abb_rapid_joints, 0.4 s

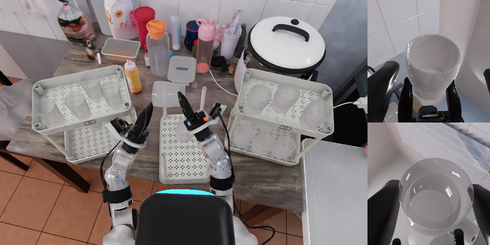R joints -48 1 -4 -5 87 28 -13, 389 4 383, 70 52 49, 60 -6 -80, 59. L joints -30 5 21 -8 -93 35 -13, 360 97 359, 64 -42 65, -69 7 72, 77. Camera -4 6 907, 51 -1 -86, 1 -100 2
T_ROB_R: MoveAbsJ [-47.7,0.6,-4.4,-5.0,86.9,28.1,-13.2], vmax, fine, tool0;
T_ROB_R: g_MoveTo 59.1;
T_ROB_L: MoveAbsJ [-30.2,5.0,21.3,-7.9,-92.9,34.7,-12.8], vmax, fine, tool0;
T_ROB_L: g_MoveTo 77.1;

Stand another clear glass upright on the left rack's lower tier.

T_ROB_R: MoveAbsJ [-47.9,0.6,-4.3,-5.1,87.5,28.2,-12.9], vmax, fine, tool0;
T_ROB_R: g_MoveTo 44.1;
T_ROB_L: MoveAbsJ [-30.2,5.0,21.3,-7.9,-92.9,34.7,-12.7], vmax, fine, tool0;
T_ROB_L: g_MoveTo 77.7;
